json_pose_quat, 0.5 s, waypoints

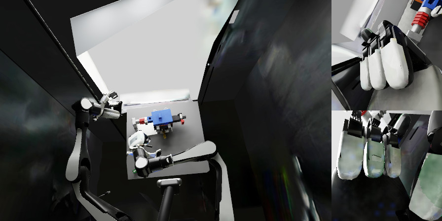R 350 147 148, -11 37 -92, -96 -27 0, 30, tips 47 96 70, 52 44 76, 23 78 2, 36 76 -13, 48 75 -28. L 607 283 248, 84 8 -54, -41 -57 -71, 52, tips 29 -115 67, 35 -41 73, 9 -85 -1, 27 -83 -16, 40 -82 -29. Camera 74 8 1189, 43 0 -90, -4 -100 -2
{"right": {"position": [0.350, 0.147, 0.148], "rotation": [0.117, -0.782, 0.591, 0.157], "gripper": 0.030, "thumb": [0.047, 0.096, 0.070], "index": [0.052, 0.044, 0.076], "middle": [0.023, 0.078, 0.002], "ring": [0.036, 0.076, -0.013], "little": [0.048, 0.075, -0.028]}, "left": {"position": [0.607, 0.283, 0.248], "rotation": [0.252, -0.786, 0.391, -0.408], "gripper": 0.052, "thumb": [0.029, -0.115, 0.067], "index": [0.035, -0.041, 0.073], "middle": [0.009, -0.085, -0.001], "ring": [0.027, -0.083, -0.016], "little": [0.040, -0.082, -0.029]}}

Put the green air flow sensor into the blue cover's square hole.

{"right": {"position": [0.247, 0.188, 0.067], "rotation": [0.103, -0.847, 0.482, 0.199], "gripper": 0.036, "index": [0.052, 0.045, 0.076]}, "left": {"rotation": [0.251, -0.786, 0.391, -0.407], "gripper": 0.058, "thumb": [0.029, -0.114, 0.067], "index": [0.035, -0.042, 0.073]}}
